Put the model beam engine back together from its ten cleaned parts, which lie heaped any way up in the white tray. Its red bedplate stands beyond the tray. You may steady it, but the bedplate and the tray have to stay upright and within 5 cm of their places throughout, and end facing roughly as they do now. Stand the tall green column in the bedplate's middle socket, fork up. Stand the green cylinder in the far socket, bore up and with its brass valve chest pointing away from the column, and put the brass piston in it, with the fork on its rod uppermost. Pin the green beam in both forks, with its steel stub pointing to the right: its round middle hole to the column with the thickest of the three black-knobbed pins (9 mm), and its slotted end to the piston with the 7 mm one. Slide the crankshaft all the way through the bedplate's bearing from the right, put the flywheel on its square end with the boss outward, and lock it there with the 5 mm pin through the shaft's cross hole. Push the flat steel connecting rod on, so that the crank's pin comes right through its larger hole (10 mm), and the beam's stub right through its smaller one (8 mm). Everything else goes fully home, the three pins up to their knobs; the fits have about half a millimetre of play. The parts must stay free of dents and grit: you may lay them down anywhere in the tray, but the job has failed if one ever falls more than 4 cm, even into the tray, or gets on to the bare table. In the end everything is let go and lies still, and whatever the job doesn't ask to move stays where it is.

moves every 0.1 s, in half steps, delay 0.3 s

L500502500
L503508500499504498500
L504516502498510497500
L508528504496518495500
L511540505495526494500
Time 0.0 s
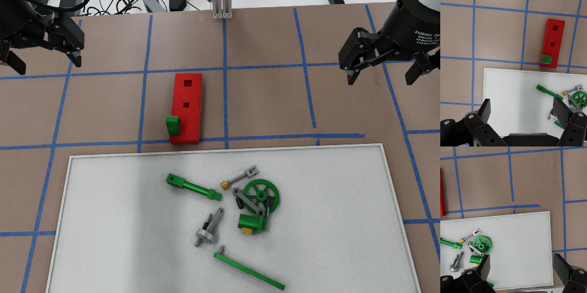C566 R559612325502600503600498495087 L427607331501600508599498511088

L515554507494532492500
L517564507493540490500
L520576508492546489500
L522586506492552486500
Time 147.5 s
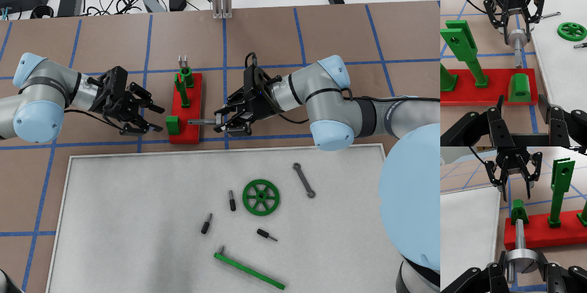C566 R489684348418556495503513599046 L456683348574567498497500400052

L513510501
L513510501
L510508500
L510508500
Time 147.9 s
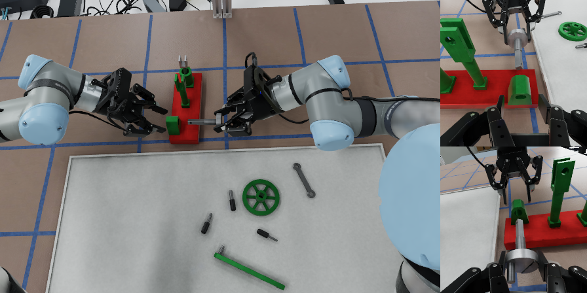C566 R489684348418556495503513599046 L458685348574567498497500400052

L508506501
L507506500
L507504500
L507504500
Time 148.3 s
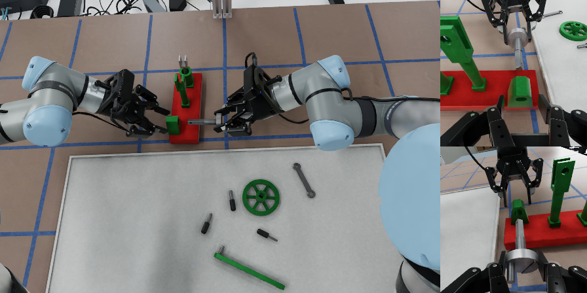C566 R489684348418556495503513599046 L459685348574567498497500400052

L507504500
L507504500
L508506501
L508506501
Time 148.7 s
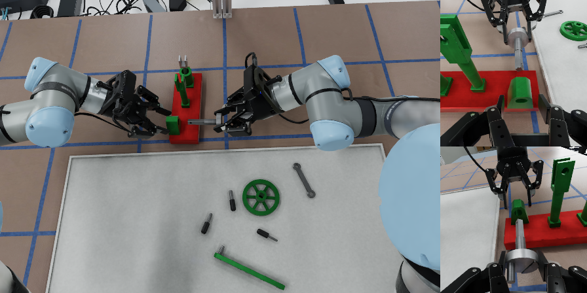C566 R489684348418556495503513599046 L460686348574567498497500400052

L508506501
L507504500
L506504501
L504502499
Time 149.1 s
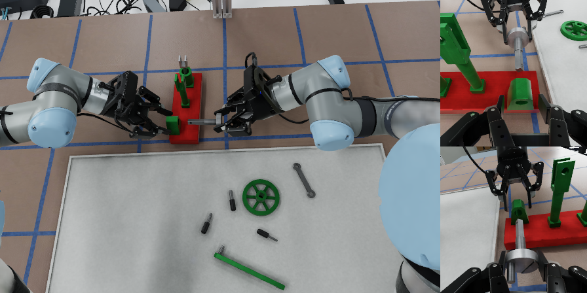C566 R489684348418556495503513599046 L461687348574567498497500400052

hold
hold
hold
L501500502500500500460
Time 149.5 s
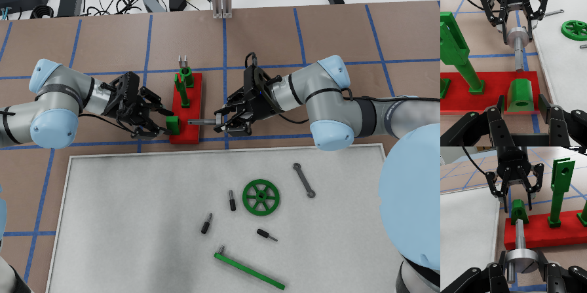C566 R489684348418556495503513599046 L461687348574567498497500400052

L501500502500500500460
L500500500500500500460
hold
L498498501500500500461
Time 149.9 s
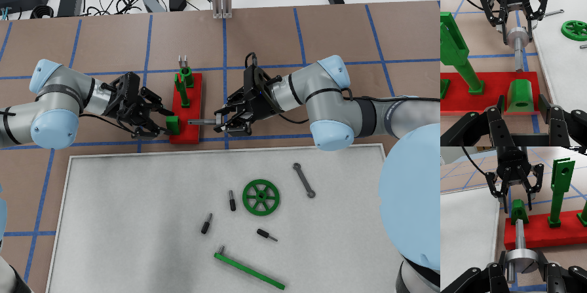C566 R489684348418556495503513599046 L461687348574567498497500400046

L498498497500500500463
L499498498500500500463
L499498498500500500463
hold
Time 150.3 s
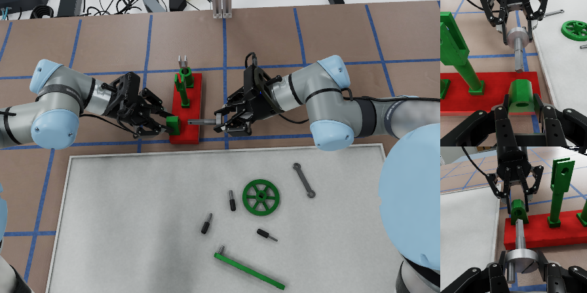C566 R489684348418556495503513599046 L462687348574567498497500400038

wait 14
R499500498
R496500498
R494500499
R492500499
R490500497
R490500497
R490500500
R490500500
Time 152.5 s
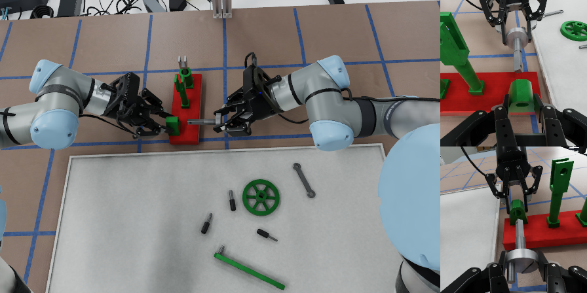C566 R488684347418556495503513599046 L461687348574567498497500400038

R490500500498500501490
R490500500
R490500500
R490498500
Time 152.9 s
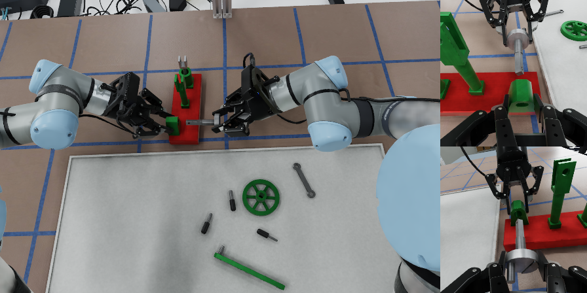C566 R488684347418556495503513599046 L461687348574567498497500400038

R490498500
R490498500
R490498500
R490500500
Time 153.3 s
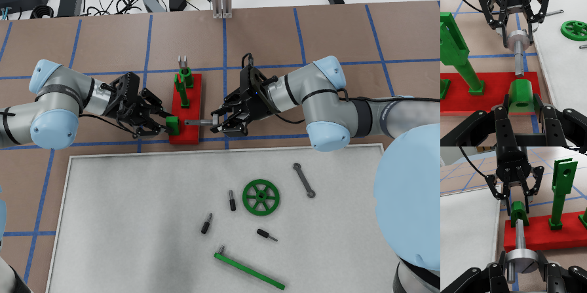C566 R486684347417556495503514599046 L461687348574567498497500400038

R490500500
R490500500
R490500500
R490498500
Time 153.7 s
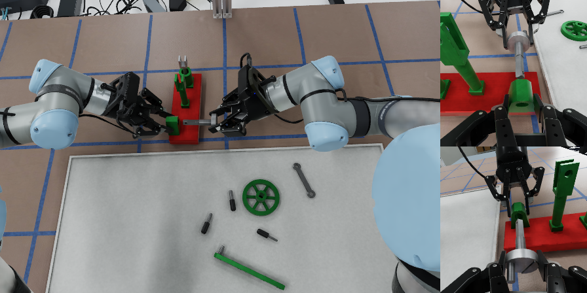C566 R486684347417556495503514599046 L461687348574567498497500400038

R490498500
R490498500
R490500500
R493500500
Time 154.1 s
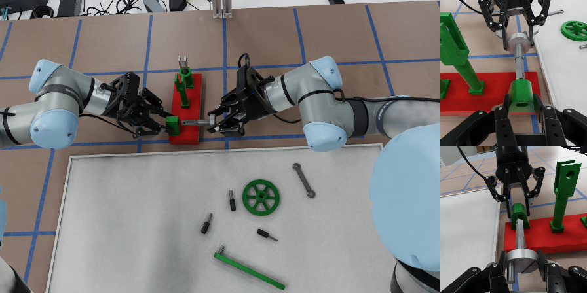C566 R485684347417556495503514599046 L461687348574567498497500400038

R493500500
R493500500
R493500500
R493500500
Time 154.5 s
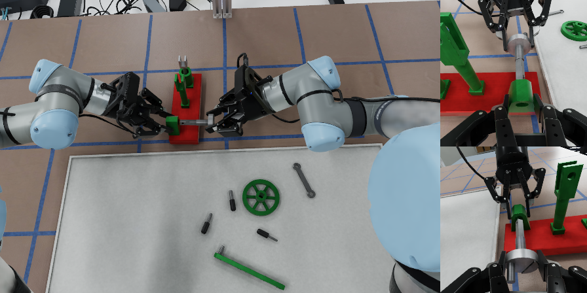C566 R484684347417556495503514599046 L461687348574567498497500400038

R494500499
R494500499
R497500500
R497500500
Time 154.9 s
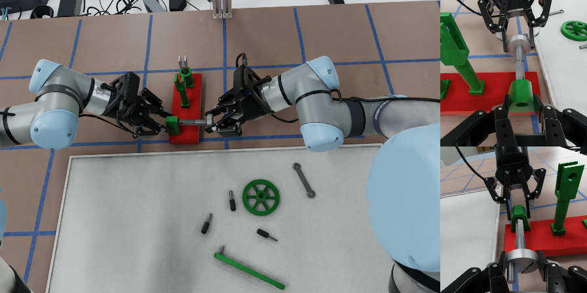C566 R483684347417556495503514599046 L461687348574567498497500400038

R497498500
hold
R498500501
hold
hold
R498500501
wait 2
R497500500
R494500499
R493500500
R493500500
R493500500
R493500500
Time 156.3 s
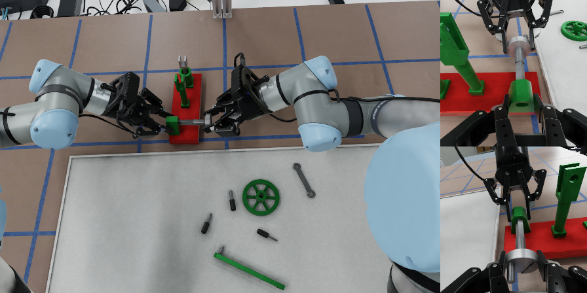C566 R482684347417556495503514599046 L461687348574567498497500400038

R493500500
R492500499
R492500499
R492500499
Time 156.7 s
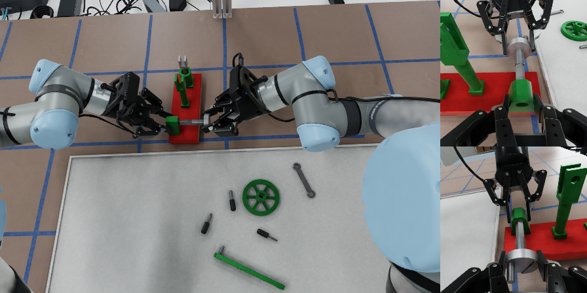C566 R481684347417556495503514599046 L461687348574567498497500400038

R491500501
R491500501
R491500501
R493500500
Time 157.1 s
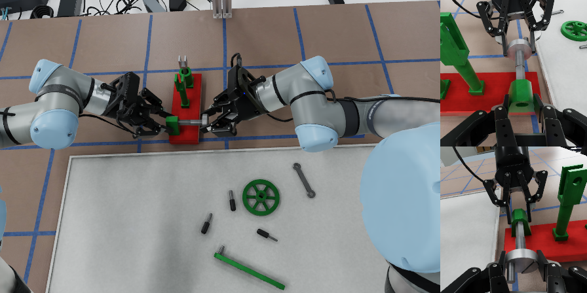C566 R480684347417556495503514599046 L461687348574567498497500400038

R493500500
R493500500
R494500499
R493500500
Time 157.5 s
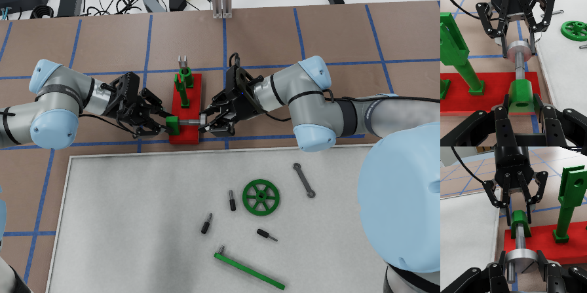C566 R479684347417556495503514599046 L461687348574567498497500400038

R493500500
R493500500
R493500500
R493500500
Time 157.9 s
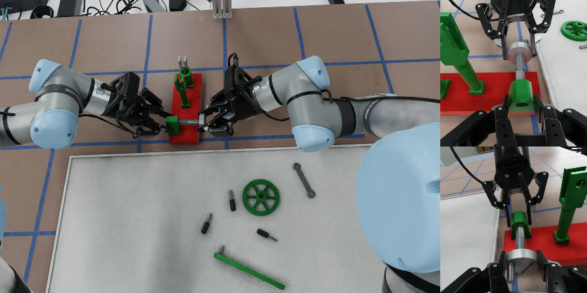C566 R478684347417556495503514599046 L461687348574567498497500400038

R493500500
R493500500
R493500500
R493500500
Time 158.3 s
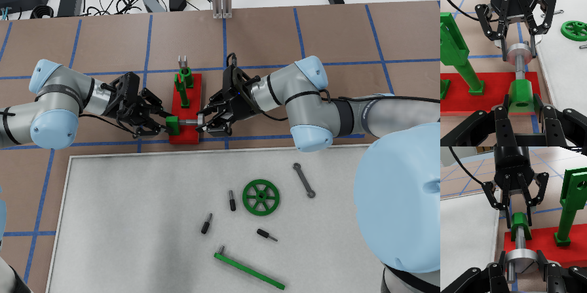C566 R477684347417556495503514599046 L461687348574567498497500400038

R492500499
R492500499
R490500500
R491500501
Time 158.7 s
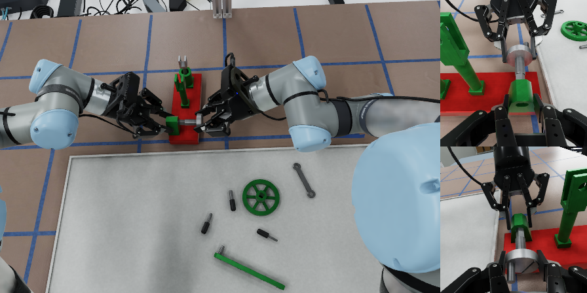C566 R476684347417556495503514599046 L461687348574567498497500400038

R491500501
R493500500
R493500500
R494500499
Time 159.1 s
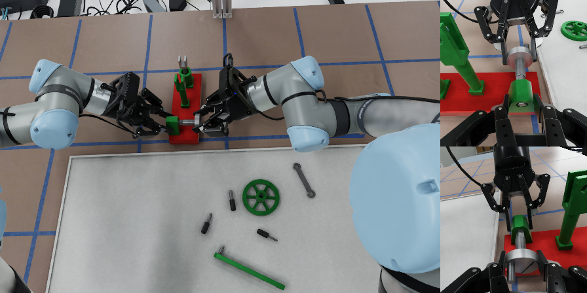C566 R475684347417556495503514599046 L461687348574567498497500400038

R494500499
R496500501
hold
hold
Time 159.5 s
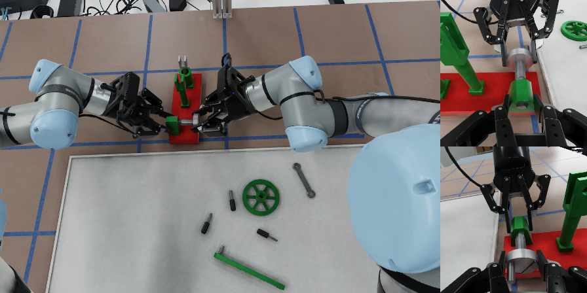C566 R474684347417556495503514599046 L461687348574567498497500400038

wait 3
R496500501498500501490
R490498500
R490498500
R490498500
R490498500
R493498500
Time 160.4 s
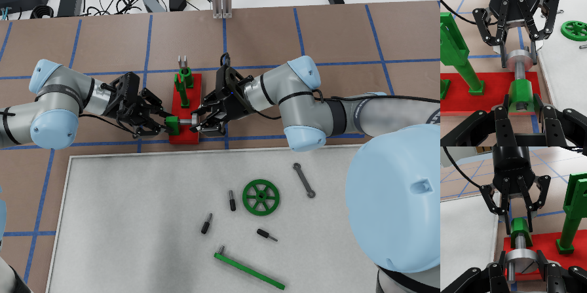C566 R473684348417556494503514599046 L461687348574567498497500400038

R494500499
R496500501
R497500500
hold
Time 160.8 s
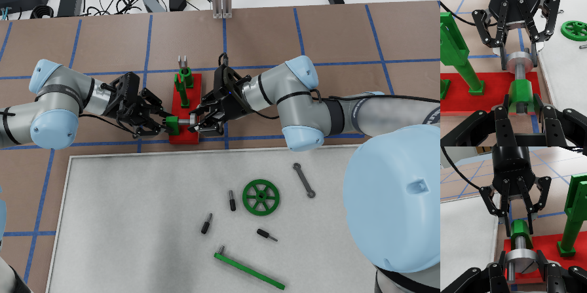C566 R472684348417556494503514599046 L461687348574567498497500400038

hold
R497498500
hold
R498500501
R497500500
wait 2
R497500500
R494500499
R494500499
R490500500
R484498499
R500500500
R500500500 L503498498
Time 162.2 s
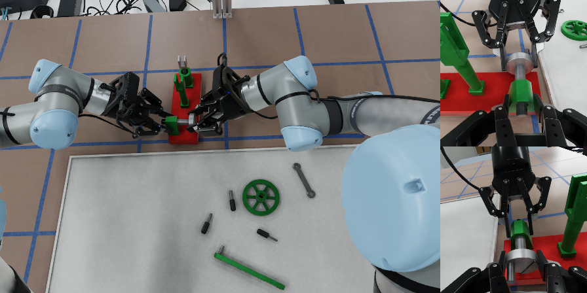C566 R471684348417556494503515599046 L461687348574567498497501400038

R506502501
R506502501
R504500499
R504500499
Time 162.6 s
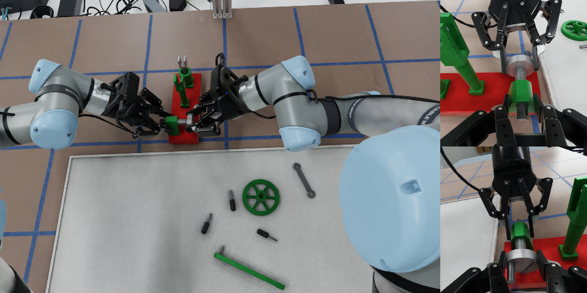C566 R471684348417555494503514599046 L461687348574567498497500400037

R498500501
R493500500
R488500501
R486500501
R484500502
R486500501
R486500501
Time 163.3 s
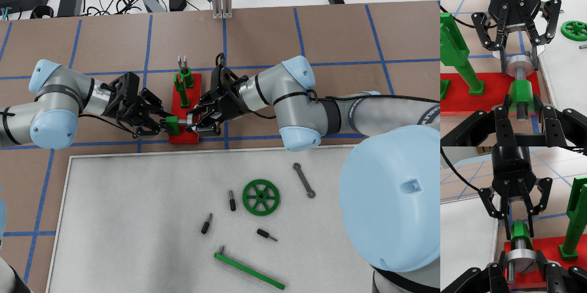C566 R470684348417555494503515599046 L461687348574567498497500400037

R487500502
R487500502
R490500503
R491500501
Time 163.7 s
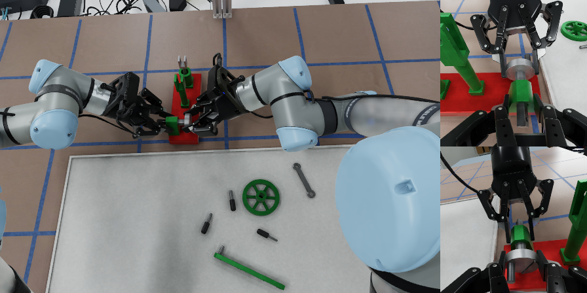C566 R468684348417555494503515599046 L461687348574567498497500400037

R491500501
R491500501
R491500501
R491500501
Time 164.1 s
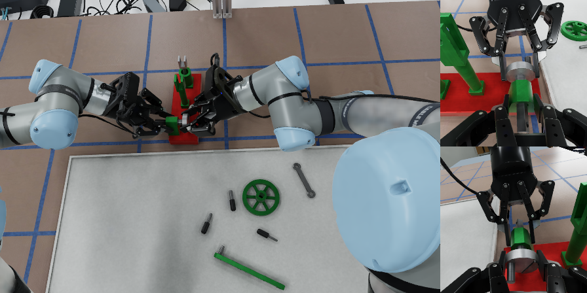C566 R467684348417555494503515599046 L461687348574567498497500400037

R491500501
R491500501
R491500501
R492500503
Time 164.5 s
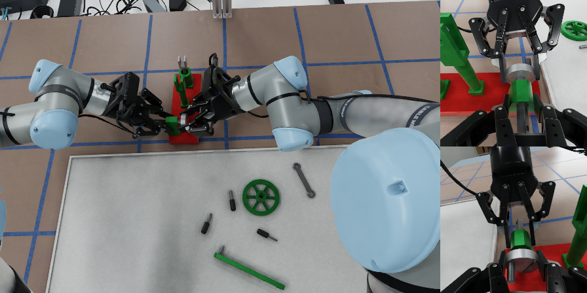C566 R466684348417555494503515599046 L461687348574567498497500400037

R494500502
R494500502
R494500502
R494500502
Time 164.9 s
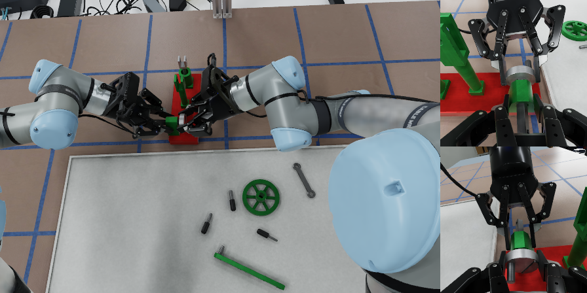C566 R465684348417555494503515599046 L461687348574567498497500400037

R497500502
R497500502
hold
hold
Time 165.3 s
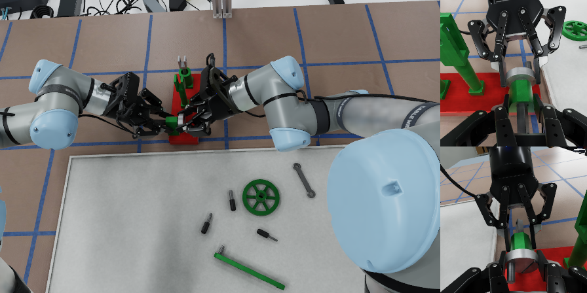C566 R464684348417555494503515599046 L461687348574567498497500400037

hold
hold
R498500501
hold
R497500500
R496500501
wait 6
L500500500500500500514
L500500500500500500514
L500500500500500500514
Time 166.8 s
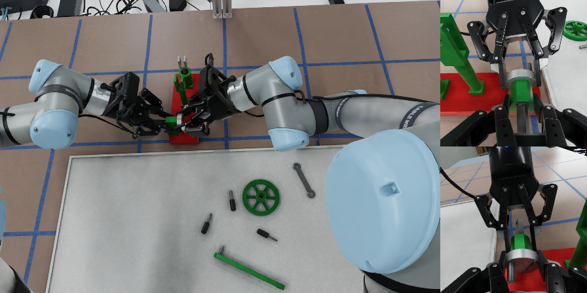C566 R464684348417555494503515599046 L461687348574567498497500400037

L500500500500500500514
L500500500500500500512
hold
hold
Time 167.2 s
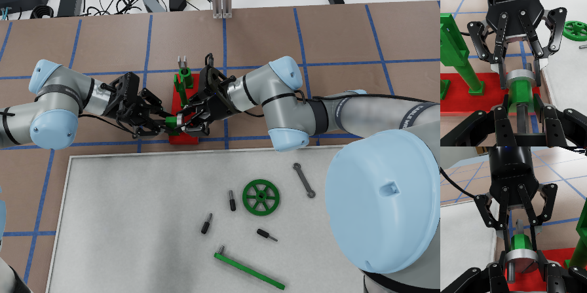C566 R464684348417555494503515599046 L461687348574567498497500400051

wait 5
L491492501
L484486502
L468460501
L455434503
L470398492504508502500
L484372482510514503500
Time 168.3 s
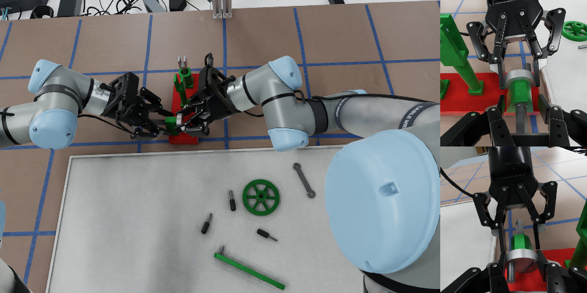C566 R464684348417556494503515599046 L460685348574567498497500400051

L519354464516524506500
L545342450523532508500
L567338439527538510500
L558376451521532509500
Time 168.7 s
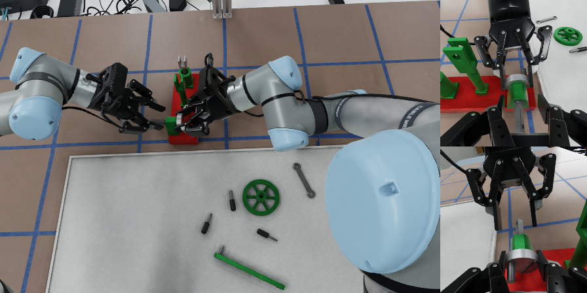C566 R464684348417556494503514599046 L457674347574568497493502400051

L566374448524534510500
L571372444524536510500
L579360438528540512500
L587348432530542511500
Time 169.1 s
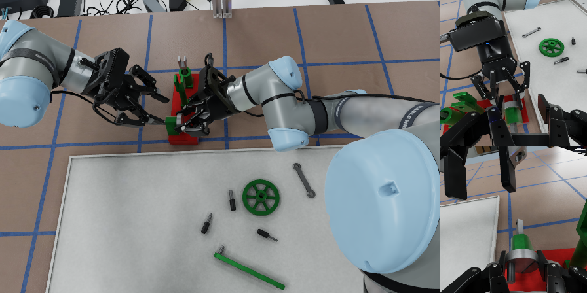C566 R464684348417556494503514599046 L465655340570571493477513403051

L567380446524532510500
L569376445524534510500
L550412459517524507500
L535438473511518505500
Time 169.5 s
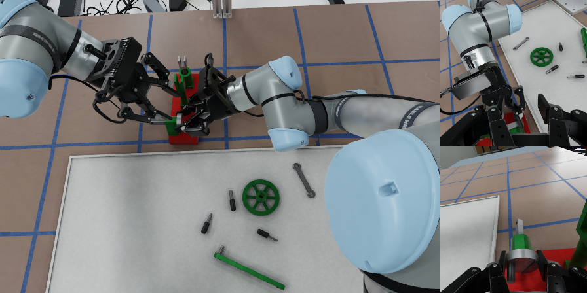C566 R464684348417555494503514599046 L474640333566575490463521409051

L520462483507510503500
L510480490504506502500
L505490496
L503494498
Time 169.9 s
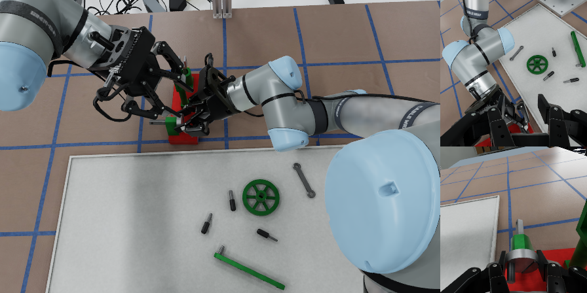C566 R464684348417555494503514599046 L479630329563577489454526415051

hold
hold
hold
hold
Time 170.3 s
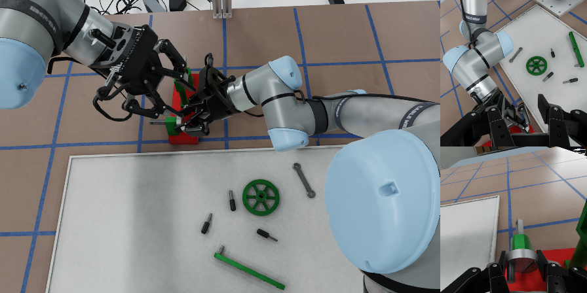C566 R464684348417555494503514599046 L480629328562578489453526416051

L502506499502502499500
L509522496510510503500
L523544488519526506500
L539572479531542512500
L557598469544562517500
L570620460555578522500
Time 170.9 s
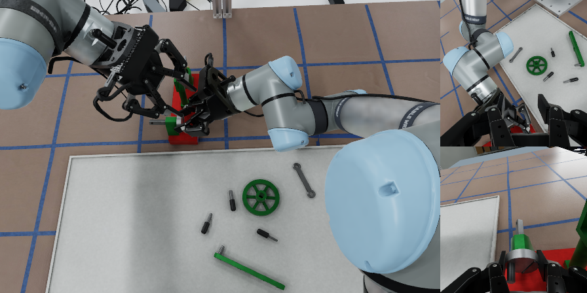C566 R464684348417555494503514599046 L480630328561578490450528418051

L581636449565592525500
L589646438573604529500
L593648431577612531500
L595646424579618531500
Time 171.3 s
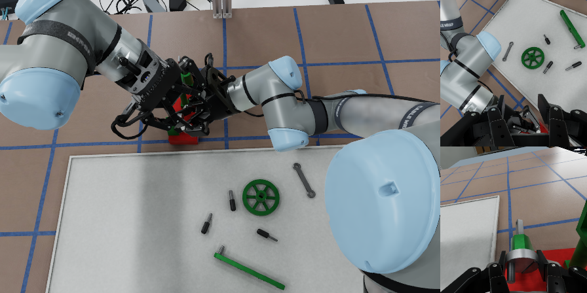C566 R464684348417555494503514599046 L487642324552585490429537441051

L594638418581620533500
L589626411578618533500
L582612409575614532500
L573596410571606530500
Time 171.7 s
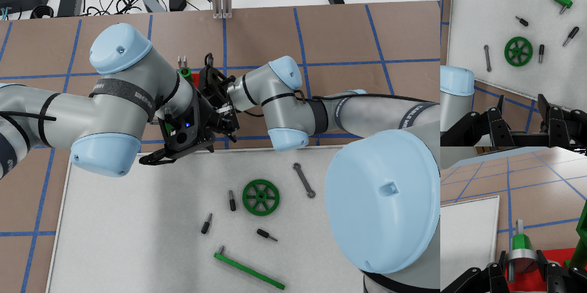C566 R464684348417555494503515599046 L499659316538593498408538493051

L563578413564596528500
L551562421555582525500
L539548435544566520500
L527534451532548517500
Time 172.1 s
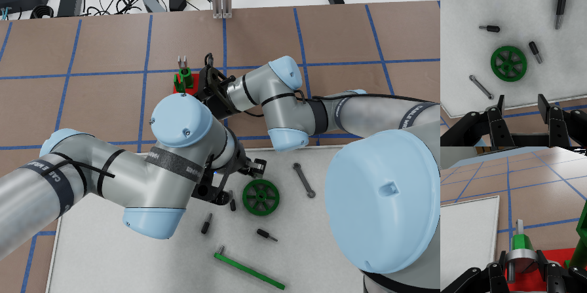C566 R464684348417555494503515599046 L510673304527595515415516551051

L515522467520530510500
L508514480512518506500
L503510488505510504500
L501508494
